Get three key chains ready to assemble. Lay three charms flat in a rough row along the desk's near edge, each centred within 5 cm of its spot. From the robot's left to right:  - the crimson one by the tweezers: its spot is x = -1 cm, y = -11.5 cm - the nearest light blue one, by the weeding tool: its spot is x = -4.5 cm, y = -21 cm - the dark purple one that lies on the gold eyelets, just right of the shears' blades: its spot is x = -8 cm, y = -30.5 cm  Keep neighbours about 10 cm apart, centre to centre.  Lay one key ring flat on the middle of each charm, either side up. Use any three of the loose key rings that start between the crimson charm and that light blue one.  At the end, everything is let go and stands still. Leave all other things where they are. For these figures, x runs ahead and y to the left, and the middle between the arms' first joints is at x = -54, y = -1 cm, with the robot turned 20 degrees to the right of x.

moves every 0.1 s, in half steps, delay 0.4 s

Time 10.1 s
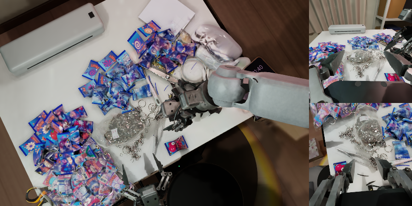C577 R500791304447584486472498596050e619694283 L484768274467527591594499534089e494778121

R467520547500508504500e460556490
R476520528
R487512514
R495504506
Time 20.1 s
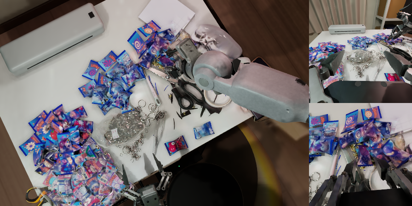C577 R510796351470588536575499566045e609703282 L484768274467527591594499534089e494778121

R497518501
R499528502
R500530500
R500528500
R502524501
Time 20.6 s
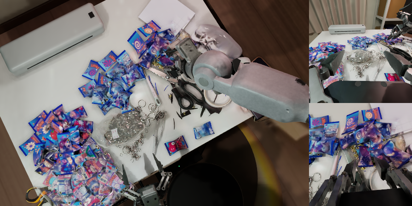C577 R509796351469588536575500566045e609703282 L484768274467527591594499534089e494778121

R502518501
R502514501
R502508501500500500494
R502506501500500500494
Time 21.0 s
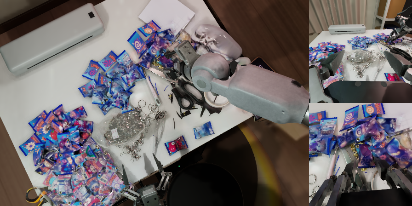C577 R509801351469588536575500566045e608706282 L484768274467527591594499534089e494778121

R502504501500500500488
R502504501500500500488
R504504502500500500488
R504504502500500500494
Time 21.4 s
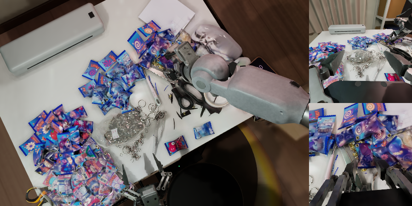C577 R509802351469588536575500566042e607707282 L484768274467527591594499534089e494778121

R503502499500500500494
R503494499500500500494
R503484499499500497504
R509466495e509470500
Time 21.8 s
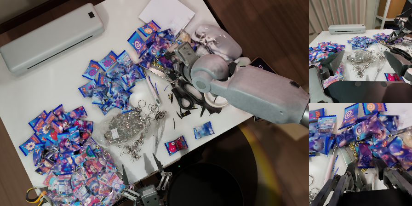C577 R508803351468588536575500566038e608707282 L484768274467527591594499534089e494778121

R511448494
R511464496
R508488502
hold
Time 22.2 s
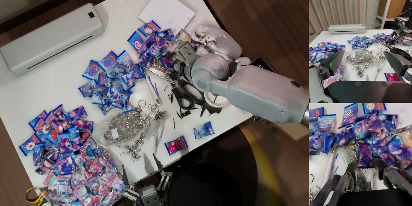C577 R509801351469589535575500566038e608706282 L484768274467527591594499534089e494778121

hold
hold
hold
R515500487500488500500
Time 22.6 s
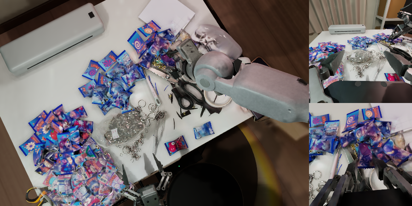C577 R510795350469588535575500566038e611701282 L484768274467527591594499534089e494778121

R531498475500476500500
R555496462500462500500
R567496450500452500500
R585500436498444499500
R594500427498436499500e596440494
R601498426498434499500e586440487
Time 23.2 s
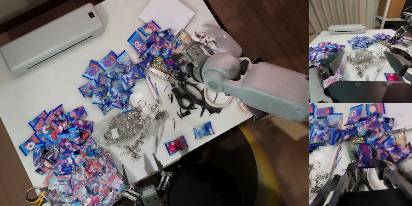C577 R514795346465588531566500575038e618698284 L484768274467527591594499534089e494778121

R605498430501436498500
R603498431500436500500
R599498429498434499500
R595504434499442497500
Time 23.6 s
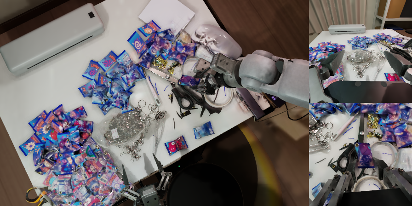C577 R530795333454588512527500596038e637689285 L484768274467527591594499534089e494778121

R588510439501448498500
R561530454498470499500
R538548476498494499500e531528505
R517546486e518532508
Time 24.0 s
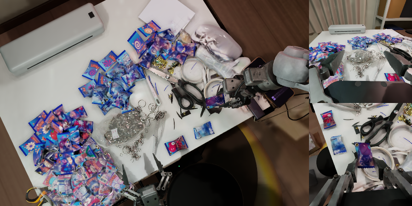C577 R550795318454588490478500597038e651683283 L484768274467527591594499534089e494778121

R504534491
R497514497
R498504499
hold
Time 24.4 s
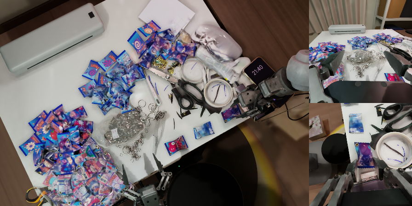C577 R561801310457588482461500592038e657684282 L484768274467527591594499534089e494778121

hold
R499502502500498500514
R499502502500498500513
R500502500500500500510
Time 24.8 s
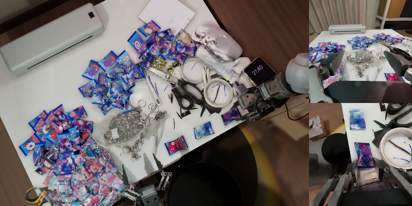C577 R561804309457588481461500592038e658686283 L484768274467527591594499534089e494778121

hold
hold
hold
hold
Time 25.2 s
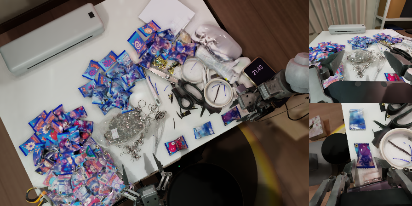C577 R561804310457588481460500592048e658686283 L484768274467527591594499534089e494778121

R501478498
R500454500
R468432507500504500500
R438424511502508501500
R396448515503510503494
R372476520501514503494e417520517
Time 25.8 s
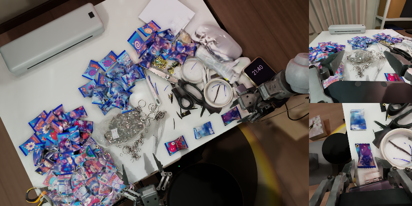C577 R561802309457588481460501592050e657685283 L484768274467527591594499534089e494778121

R364498518500516500488e403534519
R358500516499516502488
R359500518502516501489
R358500520502518501494
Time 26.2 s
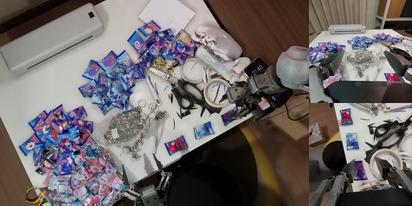C577 R547791312456588484468500595047e650682282 L484768274467527591594499534089e494778121

R359500518502518501500
R361502519502518501500
R380512517501514503500
R398520515501512503500
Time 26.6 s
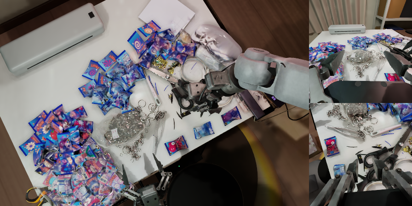C577 R519791315454588490480501598034e629689284 L484768274467527591594499534089e494778121

R433528511500508500500
R455526506
R480516506
R495506506
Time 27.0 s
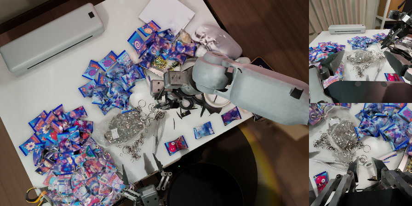C577 R494793318453588496492500600033e607698280 L484768274467527591594499534089e494778121

R500498504
hold
hold
R497510501
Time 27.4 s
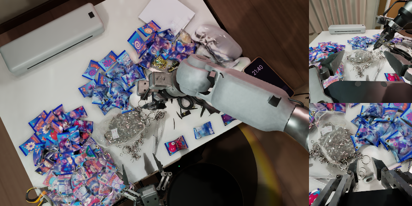C577 R487798319453588497494500600033e597706276 L484768274467527591594499534089e494778121

R497524503
R496530500
R495528496
R495520496
R496514498
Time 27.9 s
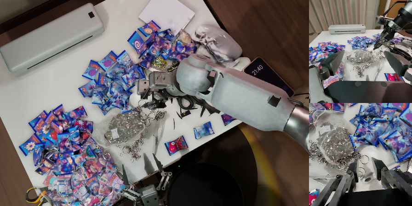C577 R487799320454589498494499600033e597707276 L484768274467527591594499534089e494778121

R496506500499500502494
R498504499499500502494
R499504497500500500488
R500504496500500500488
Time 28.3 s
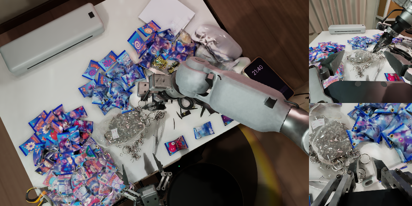C577 R487804320453588497494500600033e597711277 L484768274467527591594499534089e494778121

R500504496498500499488
R500504496498500499488
R501502498500500500494
R501504498500500500494
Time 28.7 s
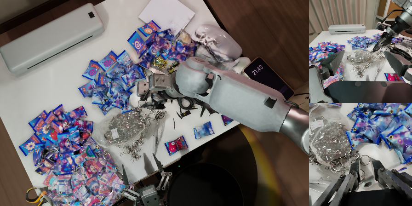C577 R486804320453588498494499600025e597712277 L484768274467527591594499534089e494778121

R502494496498500499494
R501484498498500499504
R507458499
R513434500
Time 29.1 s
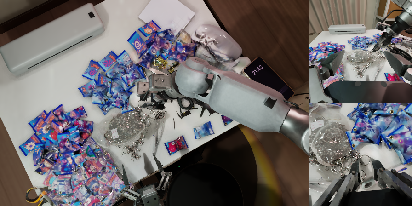C577 R486804320453588498494500600025e597712277 L484768274467527591594499534089e494778121

R510450502
R501478503
hold
hold
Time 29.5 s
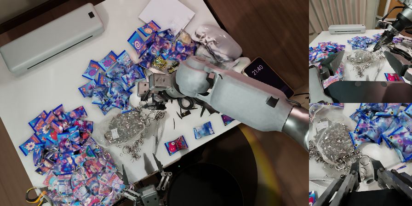C577 R487800319454589497494501600025e598709277 L484768274467527591594499534089e494778121

hold
R520498496
R541498493
R570496491
R586494487
R606494481
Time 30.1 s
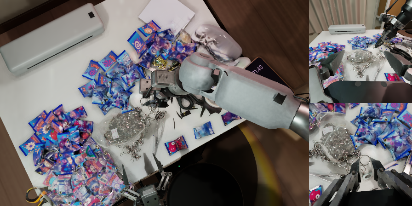C577 R489796319453588497494500600025e602705279 L484768274467527591594499534089e494778121

R621494477
R631494475e623440506
R635496475e617440495
R640496479
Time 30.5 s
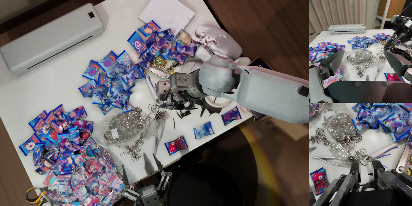C577 R503796318453588497495500600025e617699284 L484768274467527591594499534089e494778121

R640496479
R626498479
R618502480e599474471
R585520484e563482479
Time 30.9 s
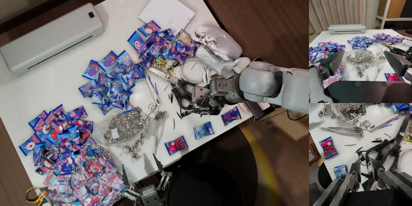C577 R529795313453588497494501600025e641690285 L484768274467527591594499534089e494778121

R561538491
R532540493
R512534497
R503518499
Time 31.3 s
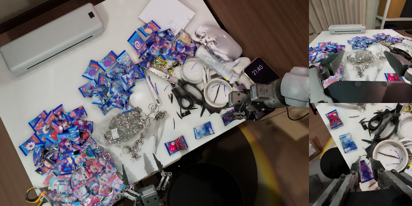C577 R553796309453588497494500600025e662686282 L484768274467527591594499534089e494778121

R502508501e492492498
Re492490498
R503502503
R503500503
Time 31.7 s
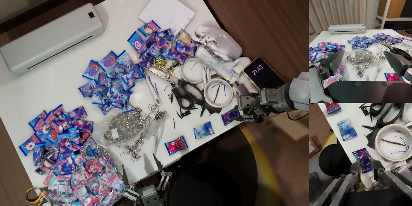C577 R559802308453588497494501600025e666687281 L484768274467527591594499534089e494778121

hold
hold
hold
R501500503502500501514
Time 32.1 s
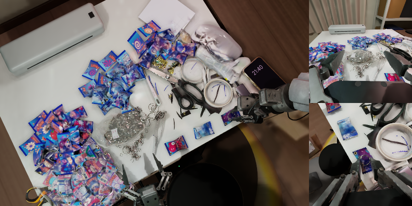C577 R559802308453588497494501600025e665686281 L484768274467527591594499534089e494778121

R501500503502500501508
R501500498500500500505
hold
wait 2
R498478499
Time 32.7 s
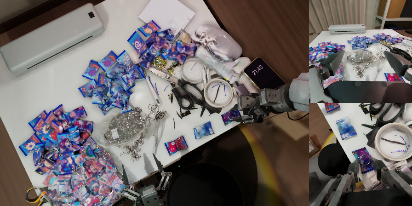C577 R559803309453588497494500600033e665686281 L484768274467527591594499534089e494778121

R498456499
R465440504499518502500
R435436507499536502500
R406458503501548503500e432470504
R393482503501558503500e401474509
R394500501500560500500
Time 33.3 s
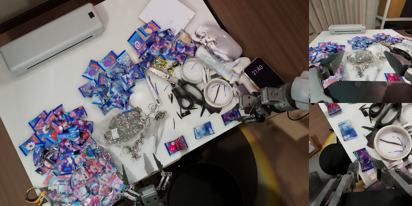C577 R559798309453588499498501600033e665684280 L484768274467527591594499534089e494778121

R389502501497562501500
R388502503499562502500
R386500504499562502500
R384502503499562502500
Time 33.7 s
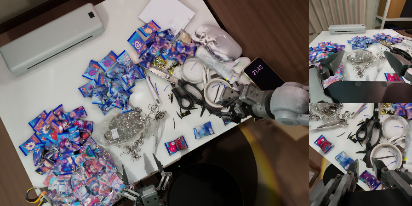C577 R541791312455588517539502592033e652680281 L484768274467527591594499534089e494778121

R382502507501564503500e373606503
R390512504498560504500e386642502
R397534490491558509500
R426536492493534506500
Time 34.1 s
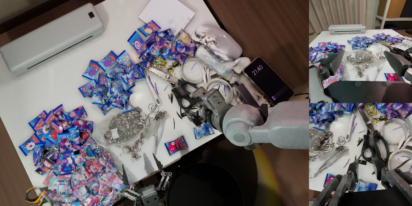C577 R521791314468588535578503562033e625684281 L484768274467527591594499534089e494778121

R451532492497510503500e455570483
R482518505e487548499
R493514492
R494502495
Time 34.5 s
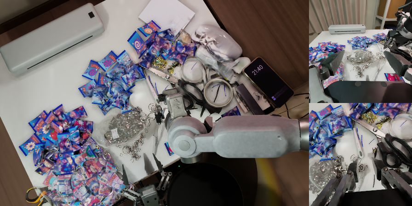C577 R502794316484588545596504526033e602703279 L484768274467527591594499534089e494778121

R495498497
R497498497
R497500497
R497500497
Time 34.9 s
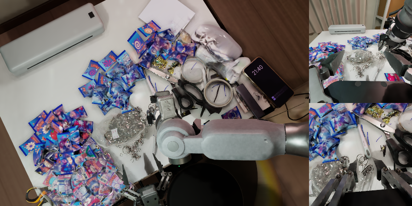C577 R498798316485588545597505523033e598710277 L484768274467527591594499534089e494778121

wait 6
R498514499
R496526500
R496532500e497548501
R499530502e501558503
R500530491
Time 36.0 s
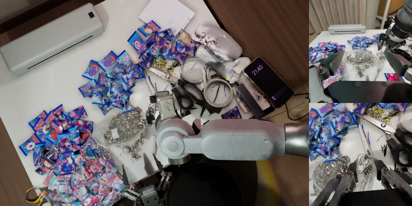C577 R498798316484588545597506523033e597711277 L484768274467527591594499534089e494778121

R501520498
R500508504500500500494e502524501
R501506503500500500494e502522501
R502506496498500499488
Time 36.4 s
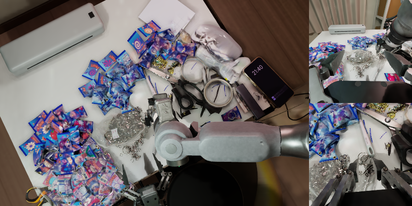C577 R496803315484588545597505523033e597718277 L484768274467527591594499534089e494778121

R504504500498500499488
R504504502500500500488
R502504501500500500488
R502504501500500500494
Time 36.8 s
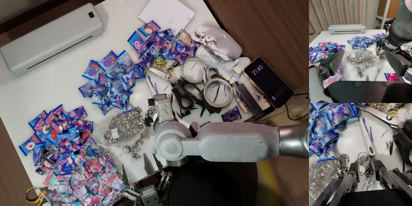C577 R496804315484588545597506523028e597722277 L484768274467527591594499534089e494778121

R502504501500500500494
R502494501500500500494
R502486501501500498504
R507460494
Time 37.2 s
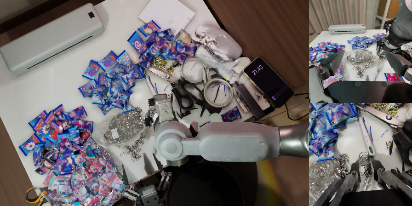C577 R496804315484588545597506523025e597722277 L484768274467527591594499534089e494778121

R508436488e515494509
R502452492e514502509
R496486494
R503504499
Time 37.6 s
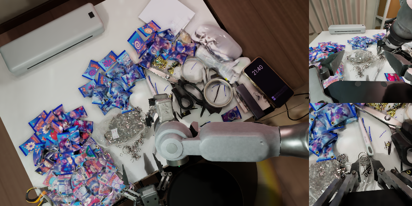C577 R497802315485588545597505523025e598721277 L484768274467527591594499534089e494778121

hold
hold
hold
hold
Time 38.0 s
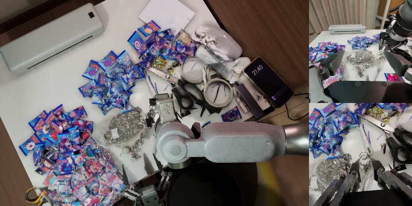C577 R497795314485588545597505523025e600720279 L484768274467527591594499534089e494778121

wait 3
R508500482499474497500
R518500466498450495500
R529496461498438495500
R532496455498432495500
R534496454499432493500
R534496454499432493500
R533496453499432493500
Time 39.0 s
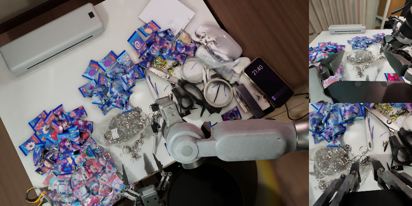C577 R500796309477589539589503546025e607719282 L484768274467527591594499534089e494778121

R534498454499434493500
R547494471507430490500e488304450
R553500472508426488500e486362454
R550516473506436487500e488424468
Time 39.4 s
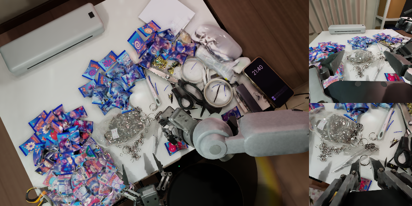C577 R505796297464591521555503584025e621712286 L484768274467527591594499534089e494778121

R543532474502454490500
R520536485500478496500
R507532494e477490487
R501518498e480484486
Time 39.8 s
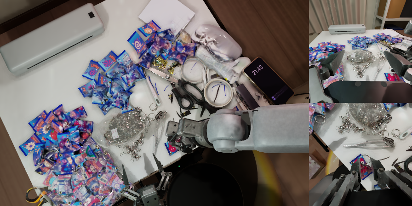C577 R510795288461592503509501600025e621686281 L484768274467527591594499534089e494778121

R504504506
R503502503
R503502503
R503502503
